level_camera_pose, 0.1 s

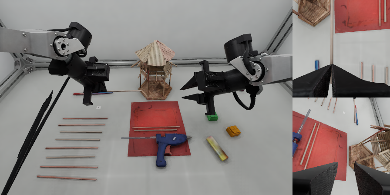R 127 342 347, -64 67 39, -2 -52 86, 29. L -160 358 382, 24 90 36, 2 37 -93, 3. Camera 475, -1 72 69, 100 1 0
R532586337436567539498448586029 L460589345524590536502537407003

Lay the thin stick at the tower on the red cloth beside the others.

R530584342435560546498438578030 L475588346525581553502554416000
